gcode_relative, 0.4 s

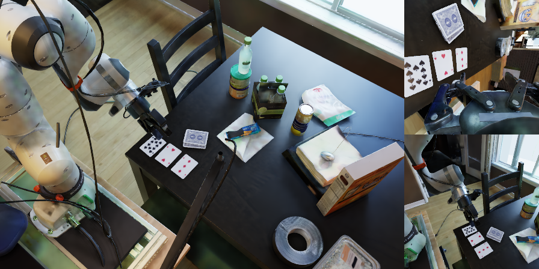R 329 -138 138, -1 -82 -58, -1 -58 82, 88. Camera -122 -636 1171, 44 33 -84, 60 -80 0

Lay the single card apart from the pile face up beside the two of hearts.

G91 G1 X0.2 Y-0.6 Z-0.3
